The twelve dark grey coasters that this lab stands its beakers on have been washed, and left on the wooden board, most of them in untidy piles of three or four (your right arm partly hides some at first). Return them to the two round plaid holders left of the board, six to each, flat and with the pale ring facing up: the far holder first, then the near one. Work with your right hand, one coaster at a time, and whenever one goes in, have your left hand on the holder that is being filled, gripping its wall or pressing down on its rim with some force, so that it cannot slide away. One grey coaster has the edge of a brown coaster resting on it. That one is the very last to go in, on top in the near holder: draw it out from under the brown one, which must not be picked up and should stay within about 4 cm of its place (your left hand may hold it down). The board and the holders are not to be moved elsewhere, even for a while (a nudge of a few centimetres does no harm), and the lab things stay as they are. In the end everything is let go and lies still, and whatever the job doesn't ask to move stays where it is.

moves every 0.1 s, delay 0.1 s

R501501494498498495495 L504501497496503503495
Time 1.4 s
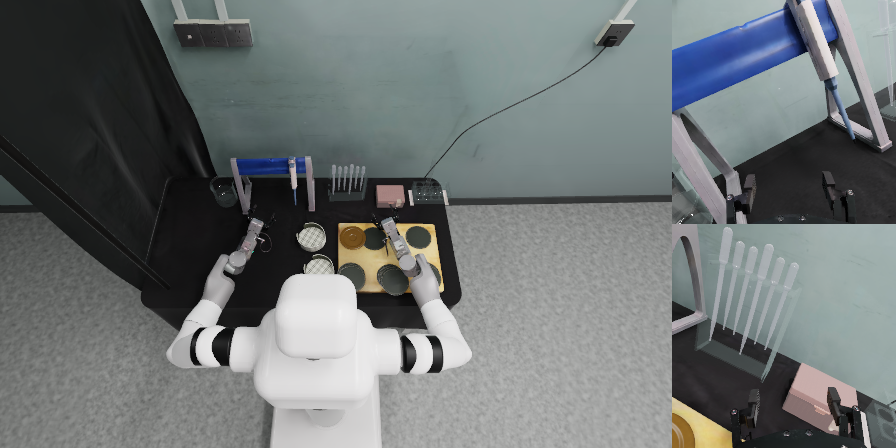C561 R555803436469509595588465532070e596778299 L441805436527509596591531471070e401777299

R502503488495496491495 L508503495492506506495
R504504478491493484487 L513502491487511509486
R505505472489492479489 L516502489482514512489
R506504468489490476482 L517499488481515514482
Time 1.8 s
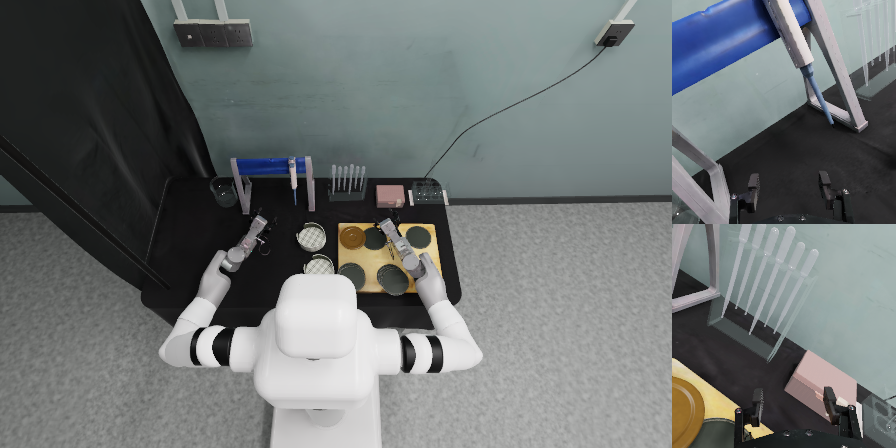C561 R556805430466524591579455541060e604773297 L445808432536528589583534456059e396773300

R505505466488489475487 L519498488481516515488
R506505466487489475482 L520499488480516515482
R505504467487489475488 L519498490481516515487
R506503468488490475482 L519498491481516515481
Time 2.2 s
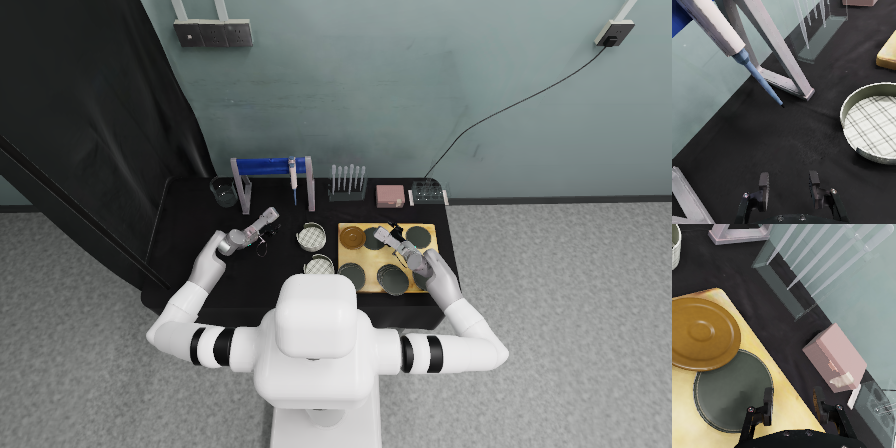C561 R558808418466549580557443559042e615761295 L451810426544557569566532432042e390765308

R506502468488490475487 L518499491480516515487
R506502467488489475481 L518499491480516515482
R506502469488489476487 L519498492481516515488
R505502471489491478487 L517499493482515514486
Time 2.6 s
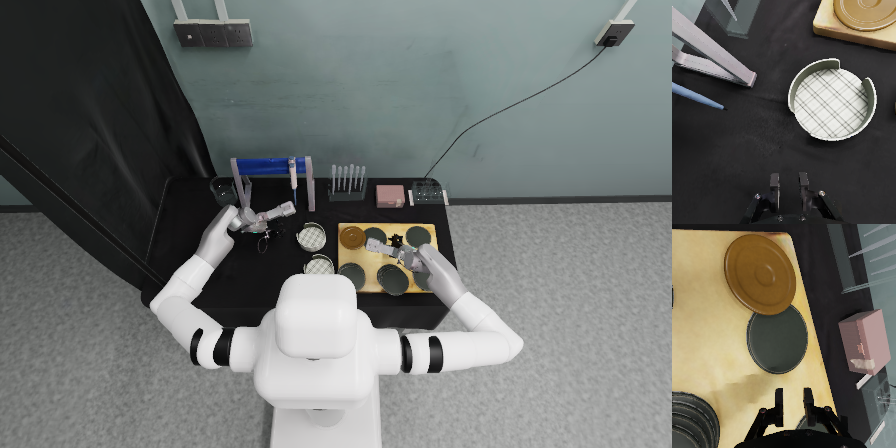C561 R562811402481577561521442579018e621749299 L459812419540585533538518409017e393755328

R504501474490491479493 L516499494483514513492
R502500481492493485490 L511499497488510510490
R501499489495496490494 L509498499492507507495
R500499495498498495500 L504500500496503504500e507484513
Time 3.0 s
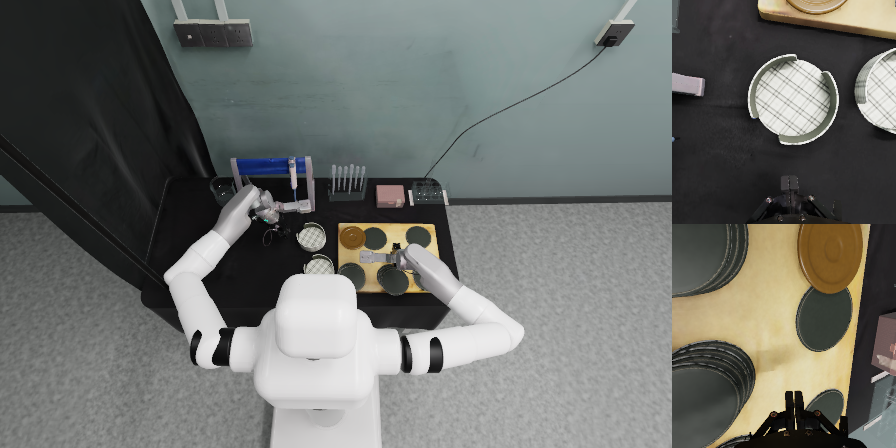C561 R564812393496588548498452588001e621746304 L465813415529595507519502402000e402746343

R498499499 L502499502e501489506
L497499502
L497500501
hold
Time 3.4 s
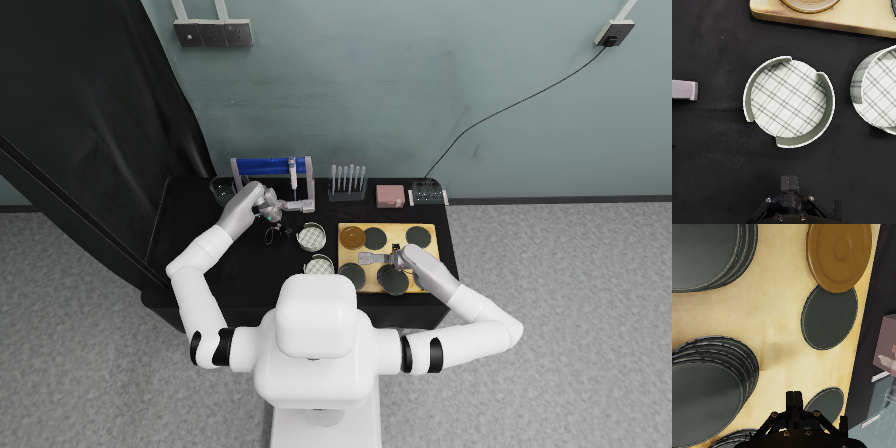C561 R564812392498588547496453588000e621745305 L466813415527596505517500402000e404743346

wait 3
R497510501 L508507498
R495519503 L516515494
R494527502 L521522491
R494528502 L519525491
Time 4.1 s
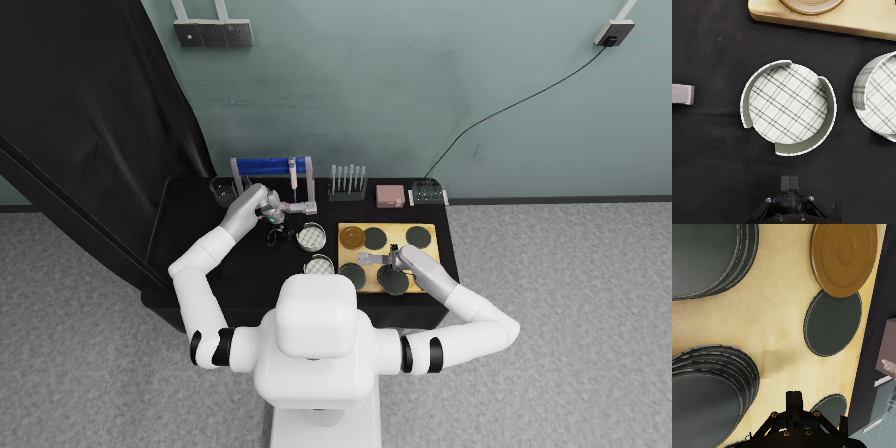C561 R563815393498588547496452588000e620747306 L468815415527596506518501402000e405744347

R496524500 L512521494e505503501
R499518499 L505517496e502499502
R500512499 L499510500
R500508499 L500506500
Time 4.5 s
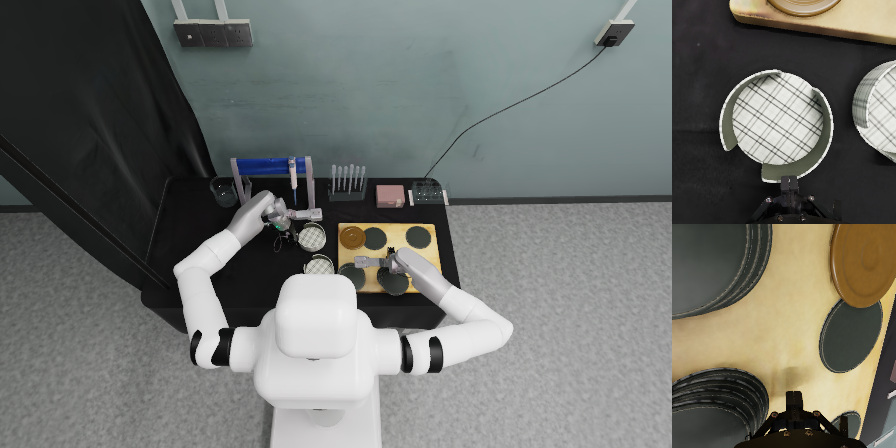C561 R561824394498588547496453588000e617752307 L473823413527596505518500402000e408747347

R500506499 L501504499
R500505499 L501504499
R500503499 L501504499
L501504499
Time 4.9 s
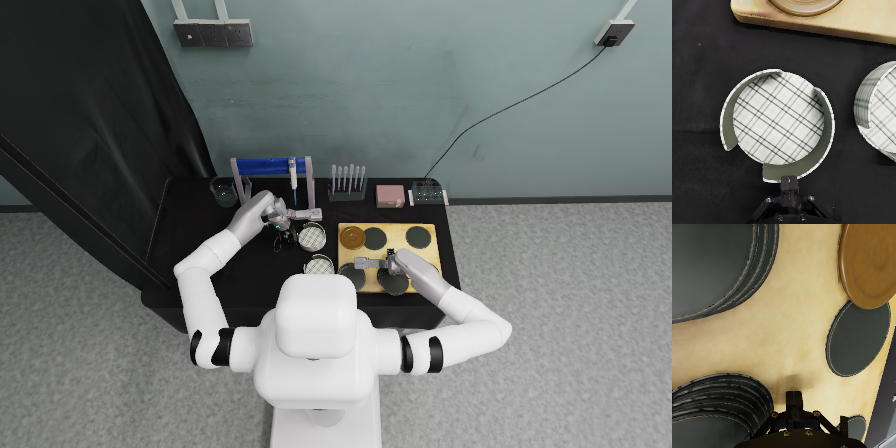C561 R561826394498588547496453588000e617753307 L473824413527596505518500402000e408747347

L501504499
L501504498
L501504498
L501504498
L501504498
L501504498
L501504498
L501504498
L501504498
L501503498
L501504498
R500502500 L501504498
R500503500 L501504498
R500503500 L501504498
R499502499 L501504498
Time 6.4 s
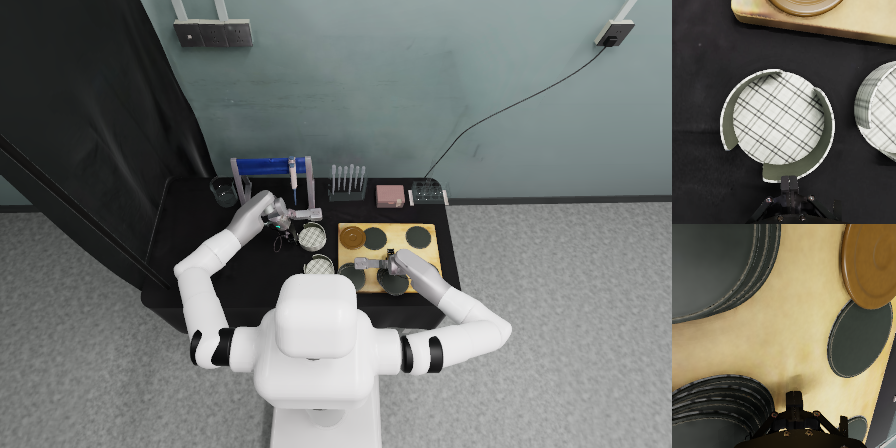C561 R562827394498588547496453588000e617753307 L473824413527596505518500402000e408747347

R500502499 L501503498
R500502498 L501503498
R500502498 L501504498
R500502498 L501504498
R500502498 L501504498
R500502498 L501504498
R500501498 L501504498
R500501498 L501504498
R500502498 L501504498
R500502498 L501504498
R500501498 L501504498
R500503499 L501504498
R500504499 L501504498
R500504499 L501504498
R500504498 L501503498
R500504498 L501503498
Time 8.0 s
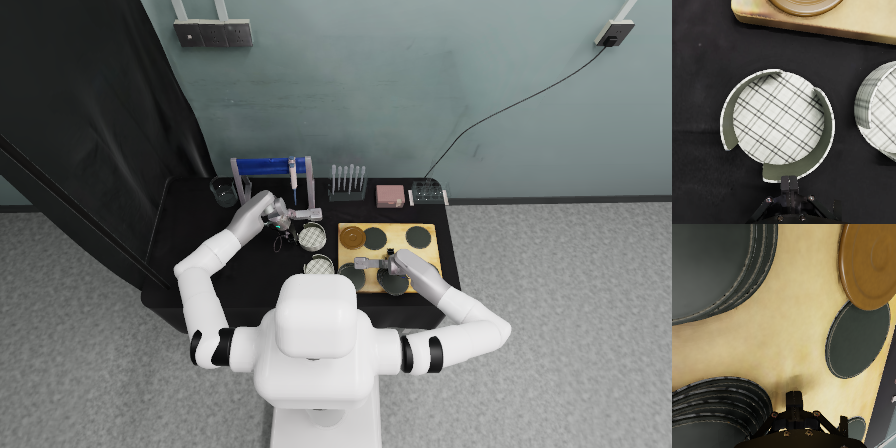C561 R561827394498588548496452588000e617753307 L473824413527596505518500402000e408747347

R500504498 L501504498
R500504497 L501504498
R500504497 L501504498
R500504497 L501504498
R500504497 L501504498
R500504497 L501504498
R500504497 L501504498
R500504497 L501503498
R500504497 L501504498
R500504497 L501504498
R506499495499502501500 L501502498
R511494492499504501500 L501500498
R510495494499503500500
R503495500
R500497502
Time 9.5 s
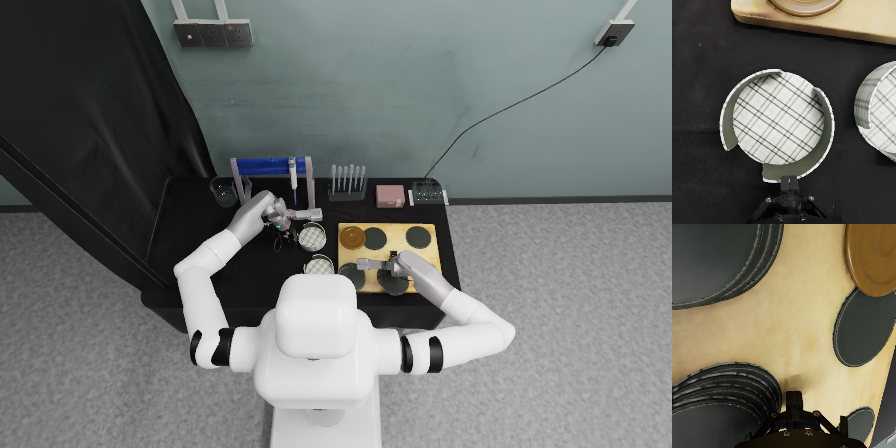C561 R564827391499589546499454589000e618752305 L473824413527596505518500402000e408747347

R500497503
R501497503
R501497503
R501497503
R500498502
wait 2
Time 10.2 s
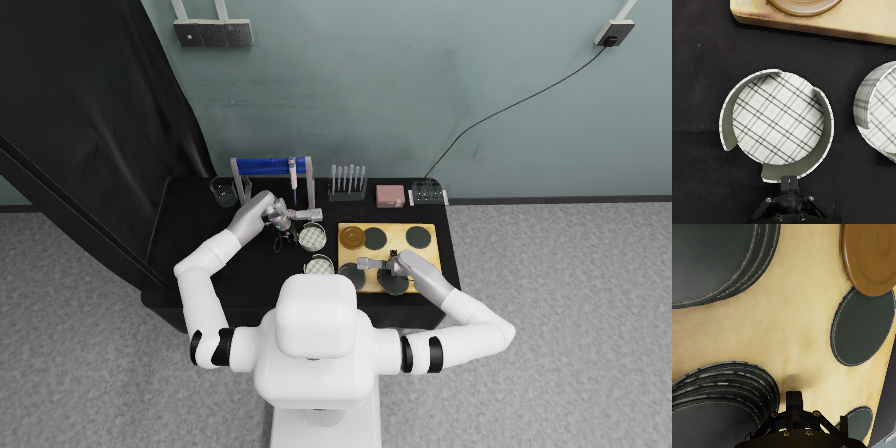C561 R564826392499588547499453588000e618751305 L473824413527596505518500402000e408747347

hold
R500500495
R500500489
R500501485
R501501485
R501499489
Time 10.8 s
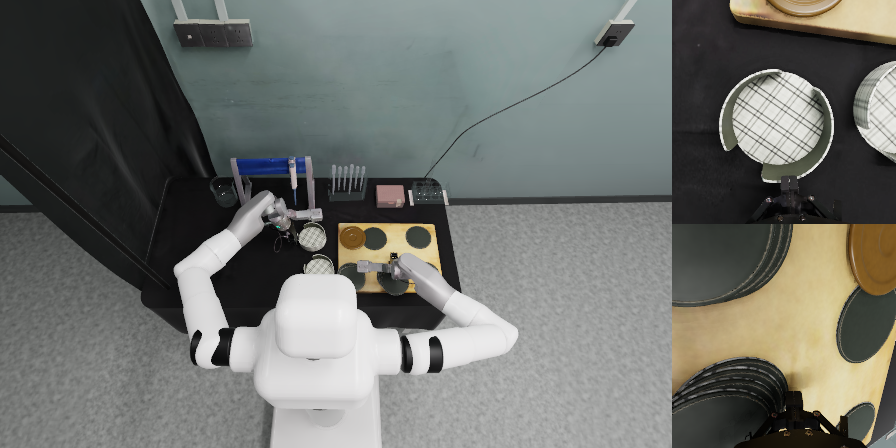C561 R564825389499588547499453588000e619750303 L473824413527596505518500402000e408747347

R500498491
R502499489
R504500486
R504499488
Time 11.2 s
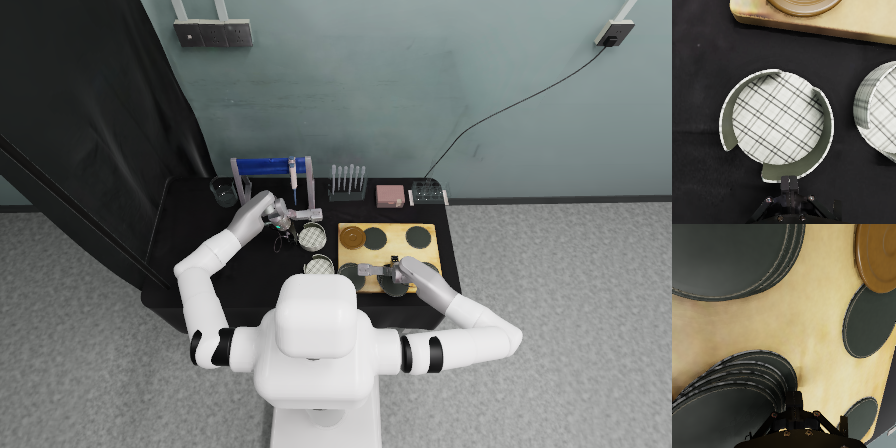C561 R564824386499588547499453588000e621748301 L473824413527596505518500402000e408747347

R502498492
R503498490
R505500486
R503498488
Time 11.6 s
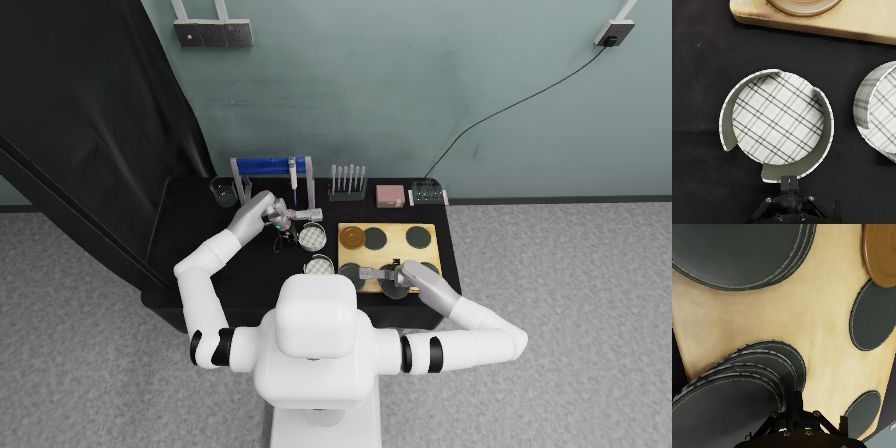C561 R566823381499588547499453588000e622745299 L473824413527596505518500402000e408747347

R501495492
R498495504
R497497514
R494501524
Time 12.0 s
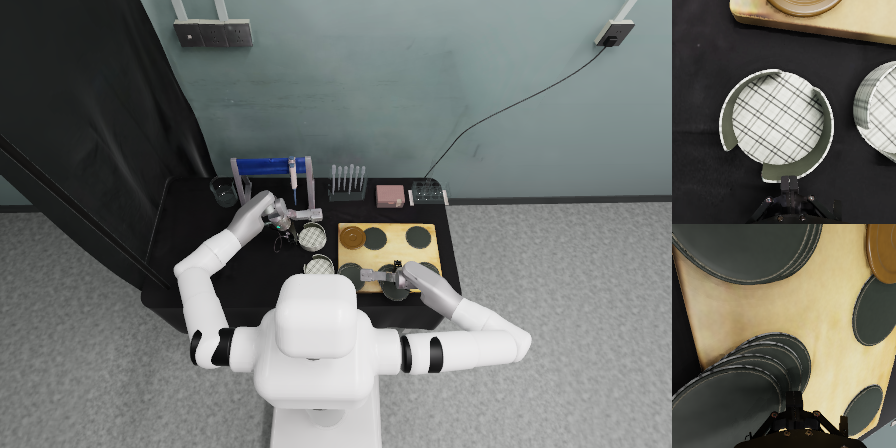C561 R566822380499588547499453588000e623744298 L473824413527596505518500402000e408747347

R492506528
R492507525
R493506521
R495504512
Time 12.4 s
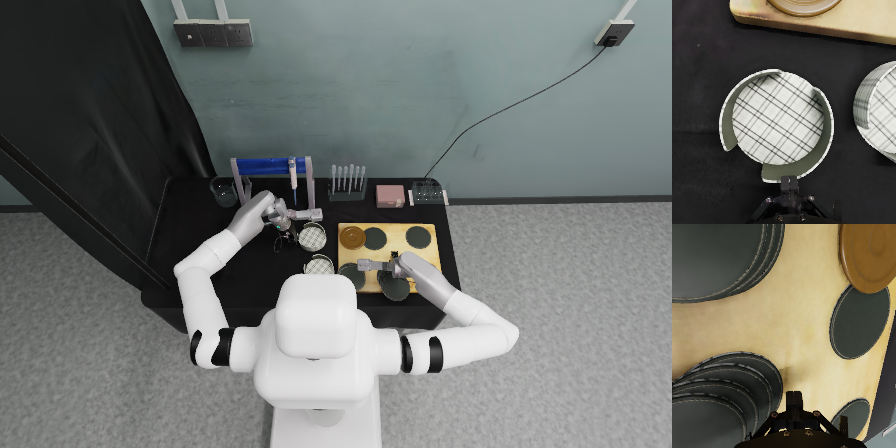C561 R564823389499588547499453588000e619750304 L473824413527596505518500402000e408747347

R497502504
hold
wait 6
R501504500
R502508500
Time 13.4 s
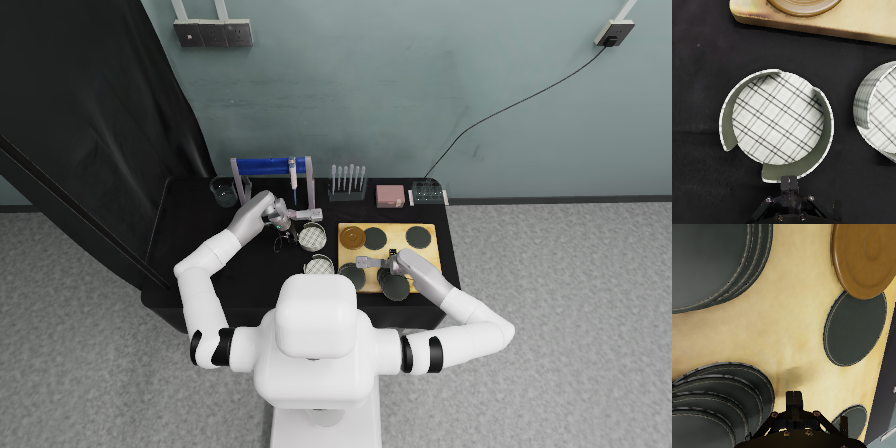C561 R563824392499588547499453588000e618752306 L473824413527596505518500402000e408747347

R502509499
R500508498
R500505496
R500502494
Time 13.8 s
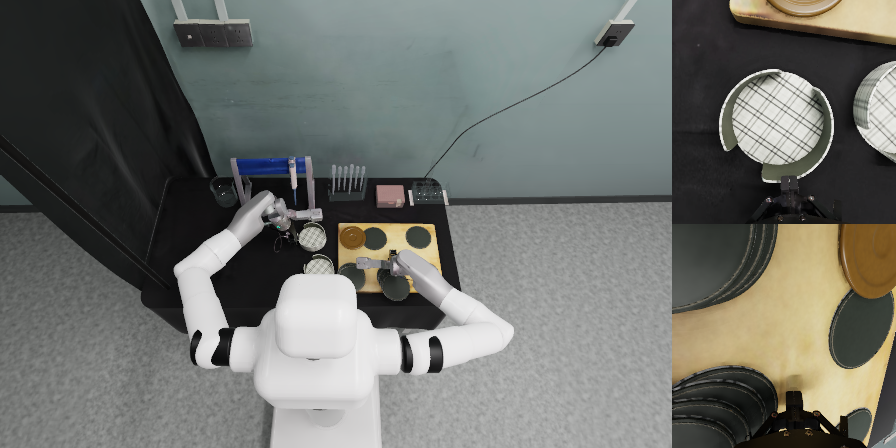C561 R563827392499588547499453588000e618752305 L473824413527596505518500402000e408747347

R500501492
R501500491
R501501490
R501501489
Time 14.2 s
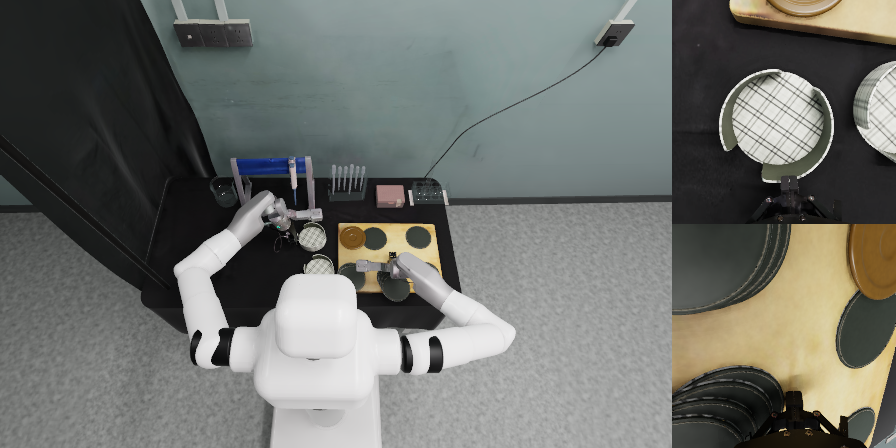C561 R563827390499588547499453588000e618752304 L473824413527596505518500402000e408747347

R501501488
R501501489
R501502491
R501502491
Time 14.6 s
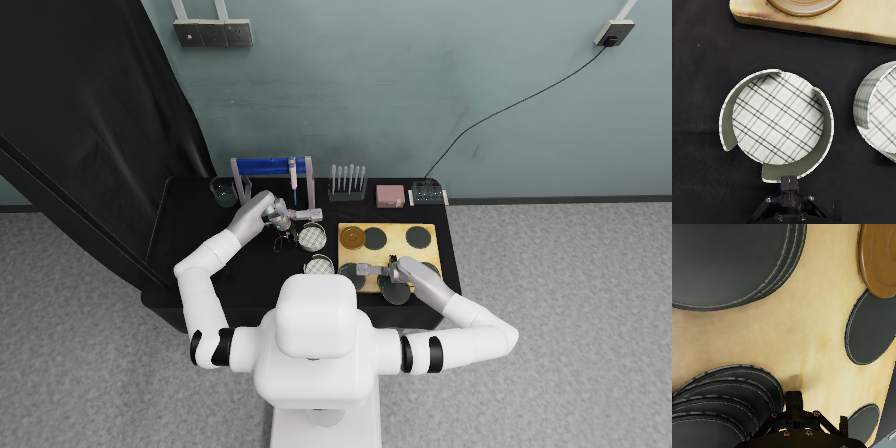C561 R563826387499588548499452588000e619750302 L473824413527596505518500402000e408747347

R501498495
R501495499
R501487500
R501480500
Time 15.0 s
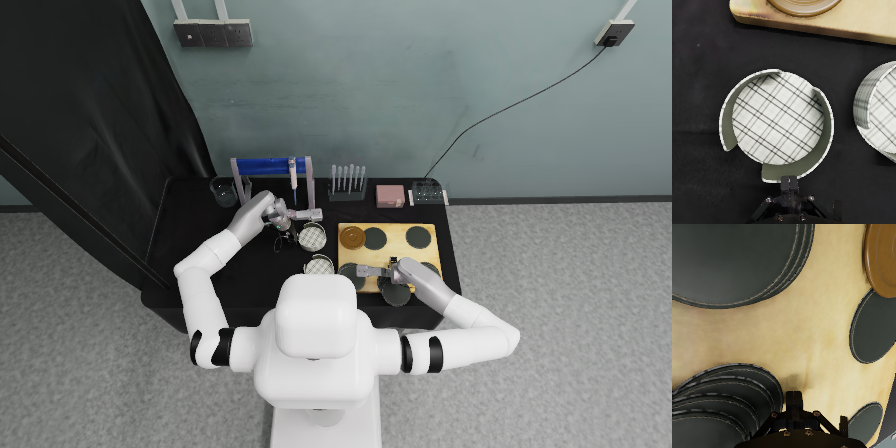C561 R563826385499589546499454589000e620750302 L473824413527596505518500402000e408747347

R501486500
R501494501
hold
hold
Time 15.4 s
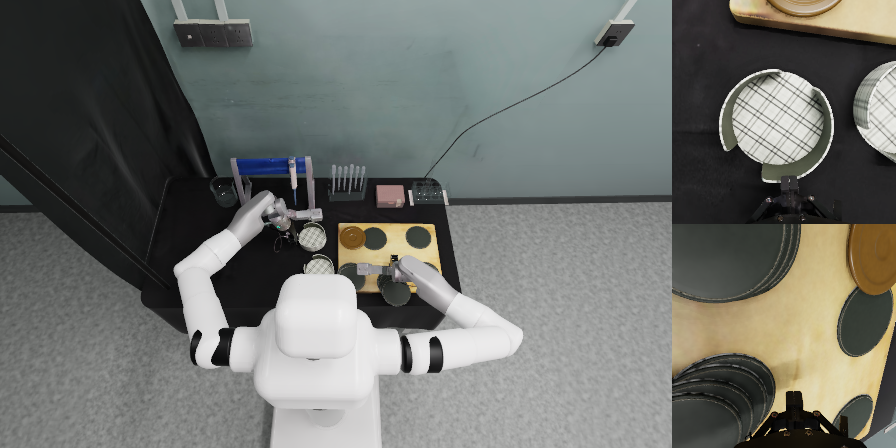C561 R563821385499588547499453588000e621747300 L473824413527596505518500402000e408747347

R502498490506500500514
R503496479512499500506
R504498457517498500507
R506498445522497501500
R507499432523498501509
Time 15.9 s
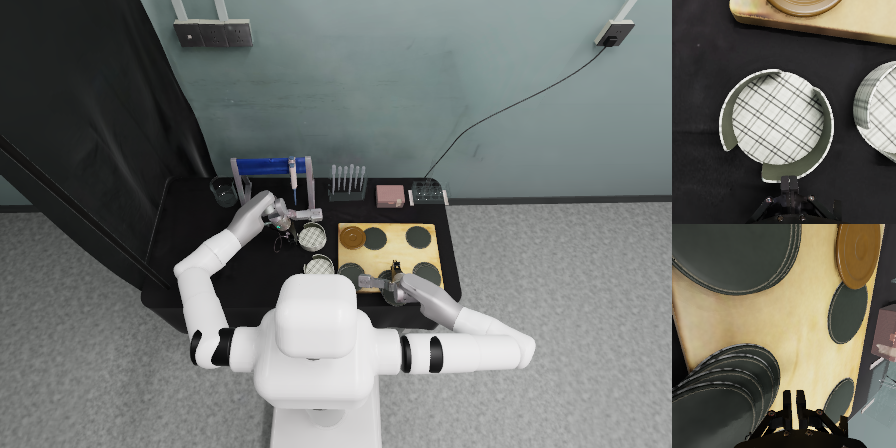C561 R564818380498578562498438578005e624742293 L473824413527596505518500402000e408747347

R508498425525499501507e507469480
R508498421523501501509e503485483
R509497418521502501506e500499481
R508498429516502500506e499505482
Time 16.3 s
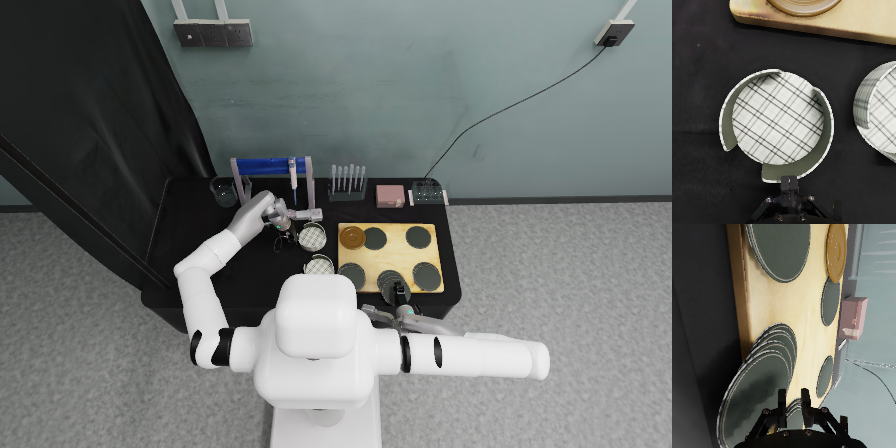C561 R566816360497553585499415553016e627733285 L473824413527596505518500402000e408747347

R507501443510502500500
R503507469
R501504492
hold
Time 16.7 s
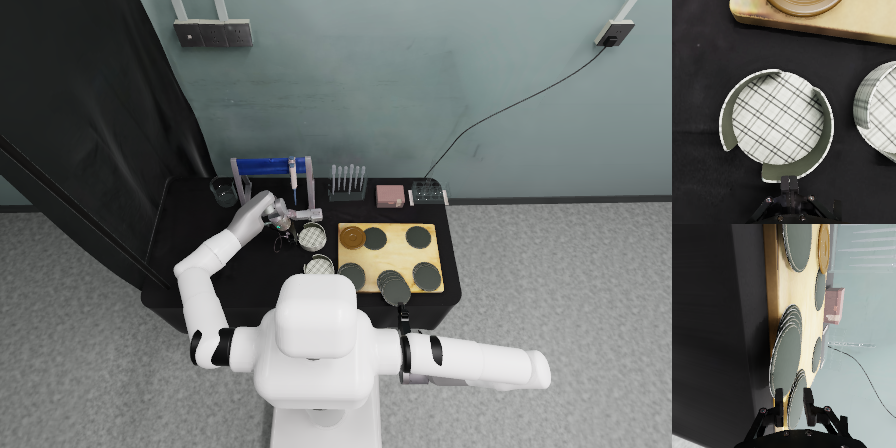C561 R568815343499542591499409542021e626735280 L473824413527596505518500402000e408747347

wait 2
R500510500
R500520502
R500519504
R500513506
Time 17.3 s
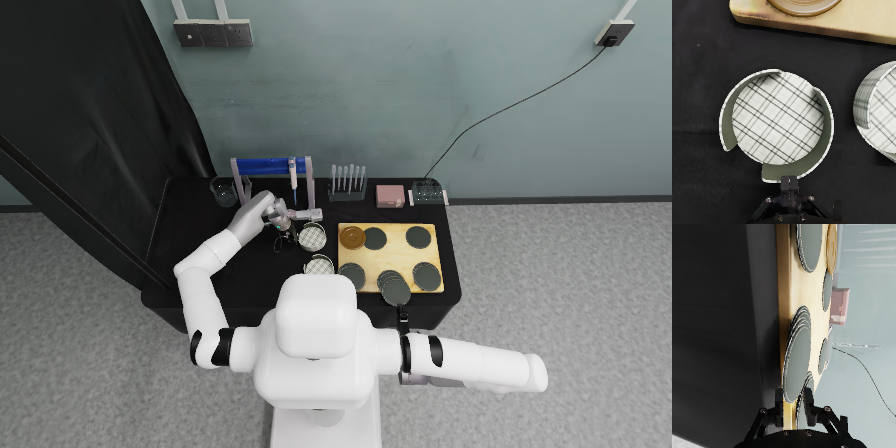C561 R567820343498542591499409542021e626738278 L473824413527596505518500402000e408747347

R500507509
R500504511
R499501512
R499501512
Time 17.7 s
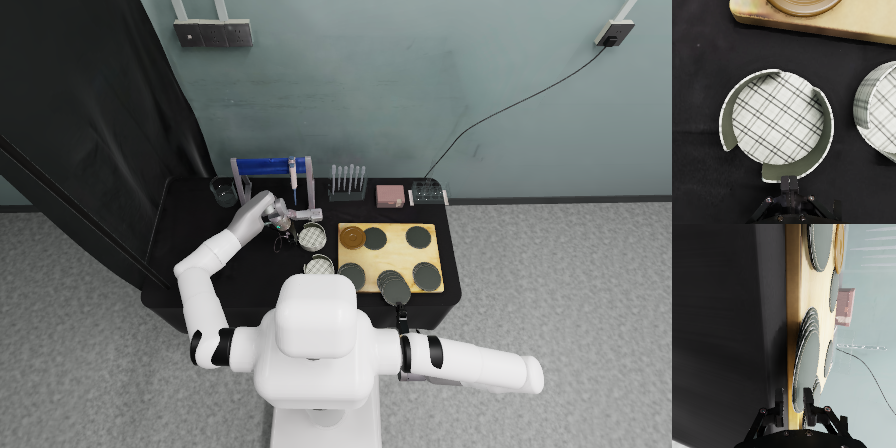C561 R568823346499543590499410543021e625740278 L473824413527596505518500402000e408747347

R500500508501500500479
R500499504501500500479
R500499501500500500488
R500499500500501500494
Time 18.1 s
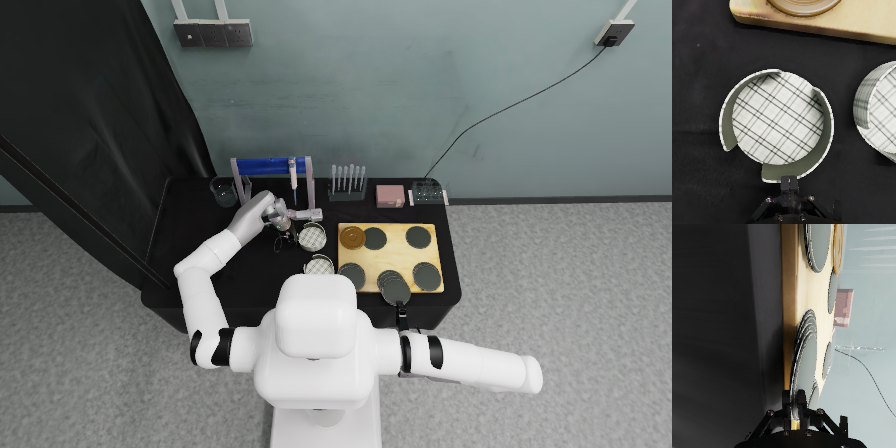C561 R567823349499542591499409542007e625741278 L473824413527596505518500402000e408747347

R500490500500501500494
R500481500500500500494
R498469503509499500494
R496462506519498500495
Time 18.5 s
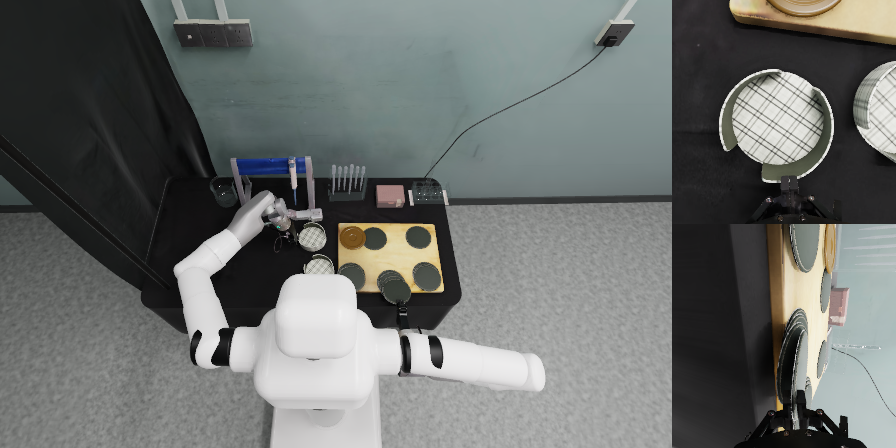C561 R567818349499540592500408540005e625739279 L473824413527596505518500402000e408747347

R477476521513490501500
R459490535504482500500
R452489547502479499500
R451491548500479499497
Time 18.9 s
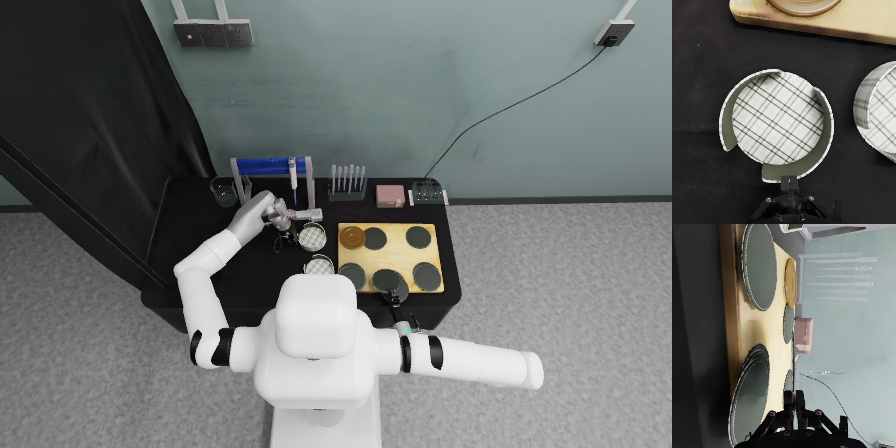C561 R556810359481528594494404527004e625740281 L473824413527596505518500402000e408747347

R451491549500479499497
R450490550501478499497
R451489551501478499497
R451489551501479499498
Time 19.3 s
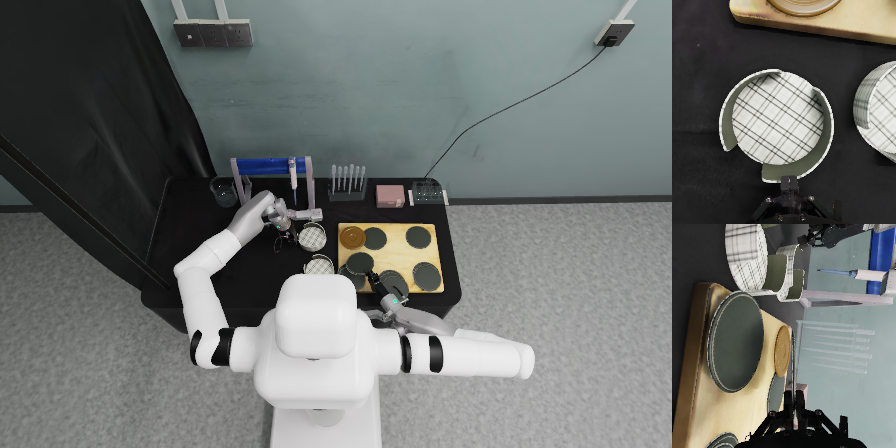C561 R535809377453531582484405527004e623746289 L473824413527596505518500402000e408747347

R451489552501479499498
R451489552500479499498
R452489552500480499498
R452489551501480500498
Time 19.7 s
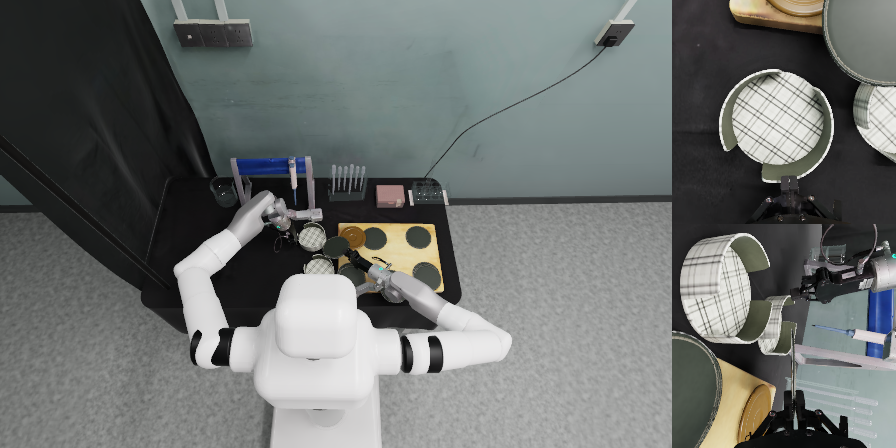C561 R517808392432534565476406524004e617756300 L473824413527596505518500402000e408747347

R463494539497487494498
R476500527493494488498
R484499513494497488498
R489500508495498490498
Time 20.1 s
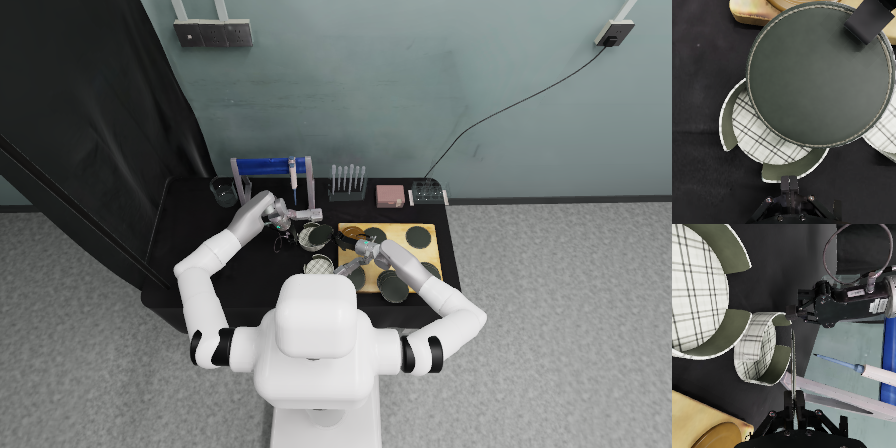C561 R502808408425546547461411525004e605762319 L473824413527596505518500402000e408747347

R495500504497500495498
R497498502e496503501
hold
hold
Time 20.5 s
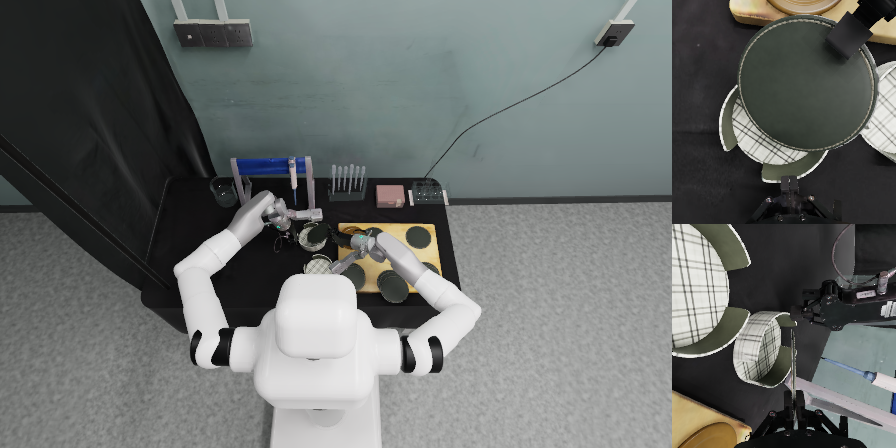C561 R500808410428553545455415528004e602762323 L473824413527596505518500402000e408747347

hold
hold
R494502501 L500502500
R488505502 L500504500
R485513505 L500504500
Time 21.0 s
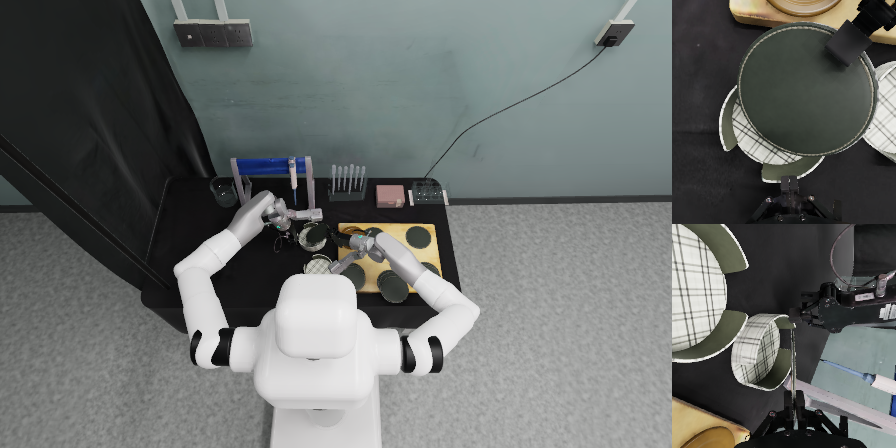C561 R499808410428553545455415528004e601763323 L473824413527596505518500402000e408747347

R485518508 L499505500
R487519508 L500505500
R488517507 L500504500
R491514506 L499504500
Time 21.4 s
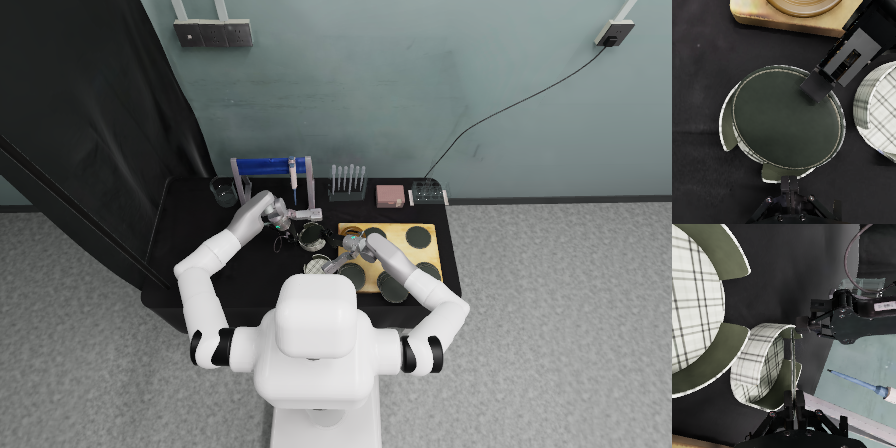C561 R494814412428553545455415528004e595766326 L473824413527596505518500402000e408747347

R493510505 L499505500
R496505502500499500514 L500505500e499495502
R498502501500499500513 L500504500e499495502
R499500499500500500510 L499505500
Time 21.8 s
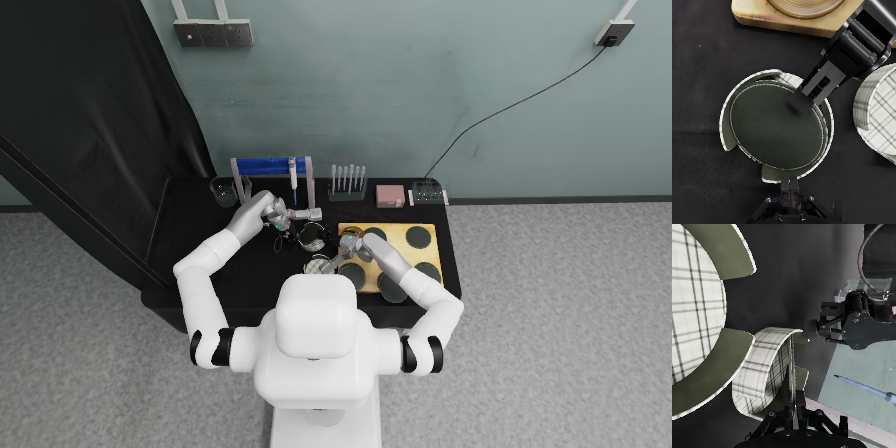C561 R491818414428553545455415528009e592767327 L473824413528596505518500402000e407746347

R501500500 L499505500
R510500494 L499504500
R520501490 L499504500
R530489483500502500500 L499505500
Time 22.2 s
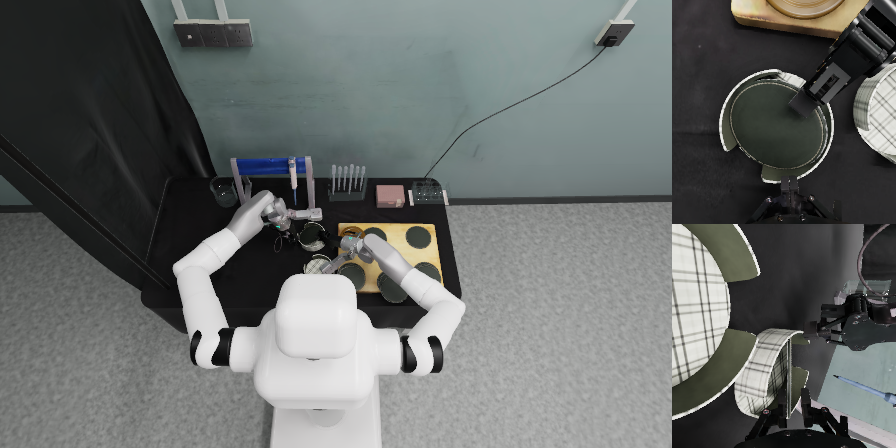C561 R493818412428553545455415528015e594767325 L473824413528596505518500402000e407745348

R534477478 L499505500
R543484467501510500500 L499504500
R549495459502519501500 L499504500
R549505447501521501500 L499504500
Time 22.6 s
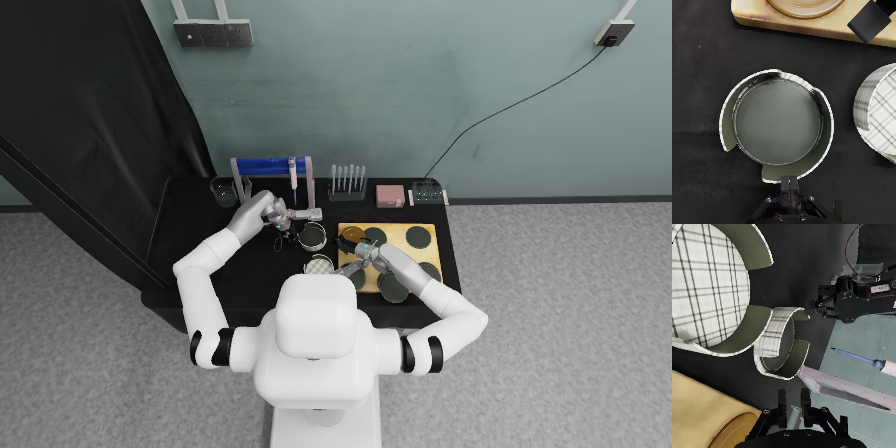C561 R508812403433551554459414531015e608761314 L473824413528596505518500402000e407745348

R549506446501520501500 L499505500
R549507446501520501500 L499505500
R550508447501521501500 L499504500e499495502
R549508447500520501500 L499504500e499495502
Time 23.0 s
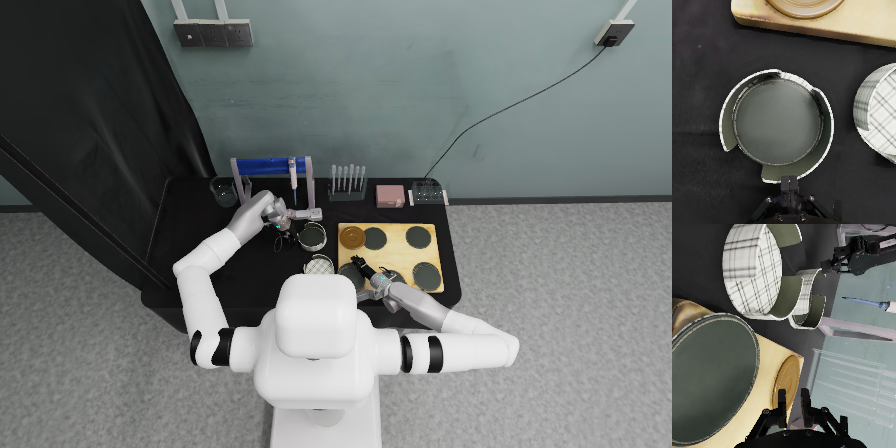C561 R526812386449548572470412538015e620753296 L473824413528596505518500402000e407745348

R550509446500520501500 L498505500
R550509446500521501505 L498505500
R549511445499521501505 L498504500
R547510448499520501500 L498502500
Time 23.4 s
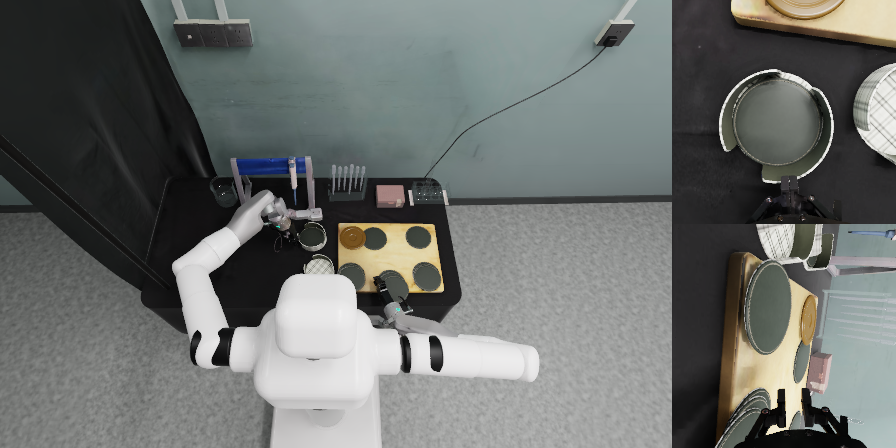C561 R549814365476543587487410541018e625740284 L473824413528596505518500402000e407744348

R545509452500519501500 L498499500
R533507463500514500500
R523506473499509499500
R511502487499504500500
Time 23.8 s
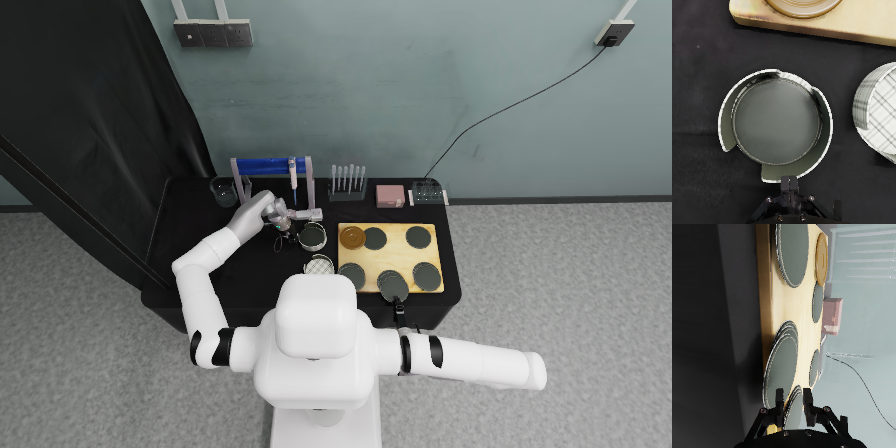C561 R564816348497542591499409542020e626737280 L473824413527596505518500402000e407744348

R504502495
hold
hold
hold
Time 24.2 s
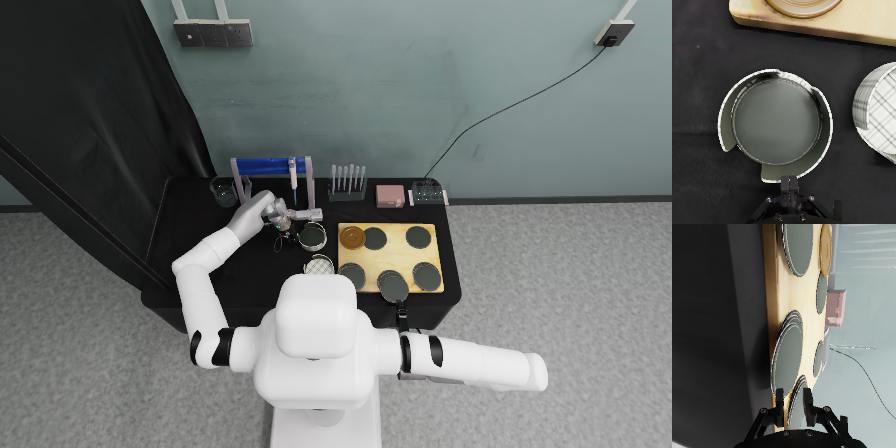C561 R566816346499543590500410543020e626737279 L473824413527596505518500402000e407744348

R500510503
R500520506
R500520507
R500514507
R500508509
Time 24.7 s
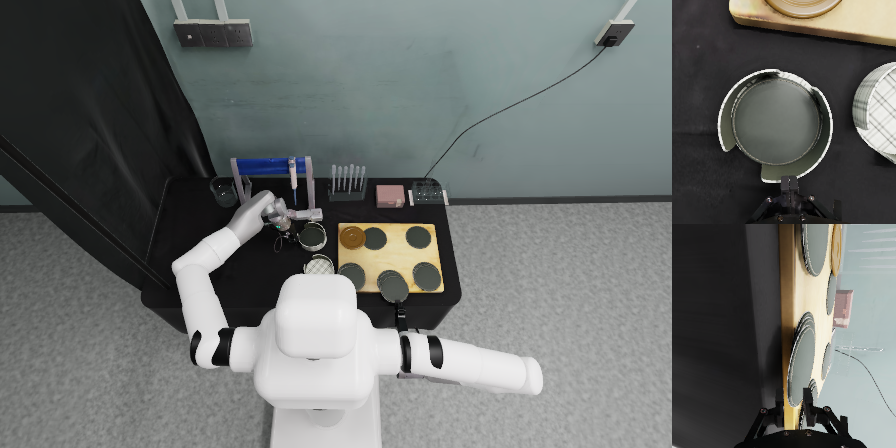C561 R566822348499543590499410543020e625741277 L473824413527596505518500402000e407744348

R499504511
R499501512
R499501512
R500500508501500500480
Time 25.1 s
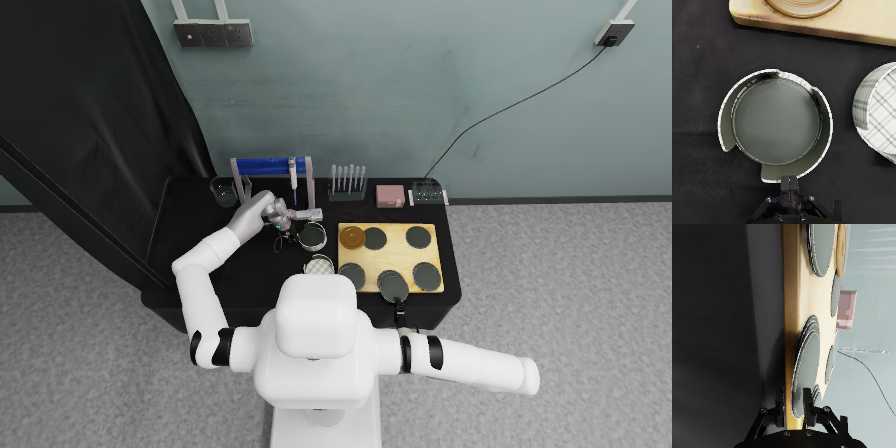C561 R566825352499543590499410543020e624743278 L473824413527596505518500402000e407744348

R500499503501500500480
R499499501500500500489
R499500500500500500492
R500491500500500500492
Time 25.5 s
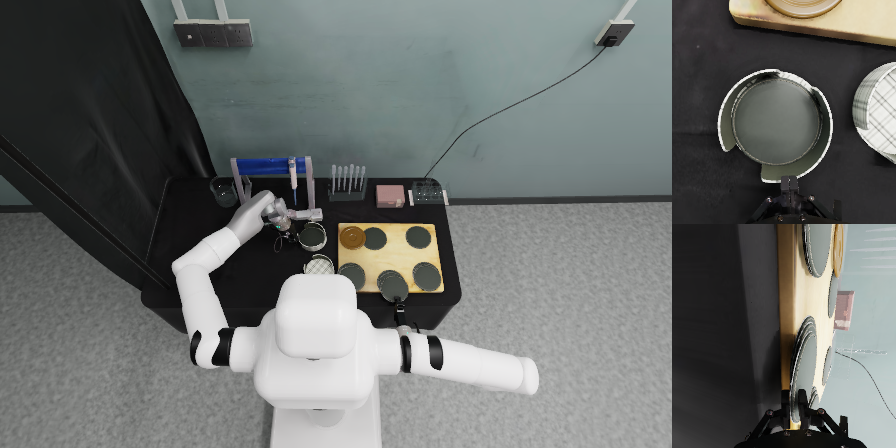C561 R566824353499542591499409542009e624743278 L473824413527596505518500402000e407744348

R500482500500500500492
R498467503509500500493
R496459505518499501494
R477473518512490501500
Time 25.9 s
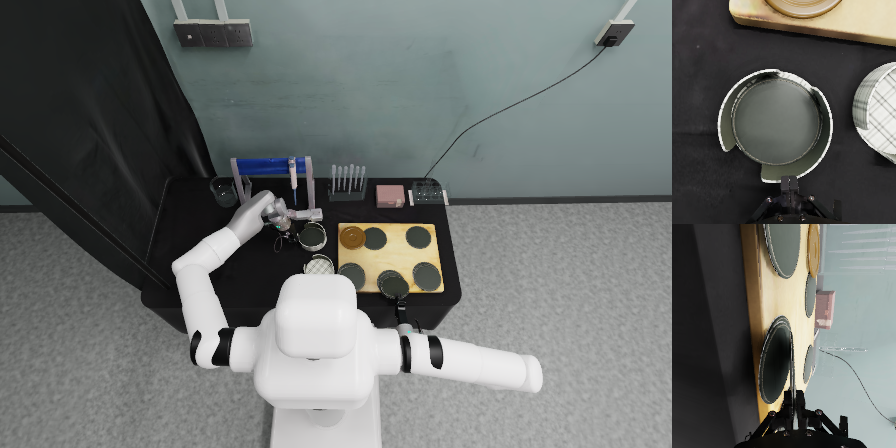C561 R566814354498533594499406533004e625741279 L473824413527596505518500402000e407744348

R459486532504482500500
R451488544502479499500
R449490546501479499498
R448491547500478499498
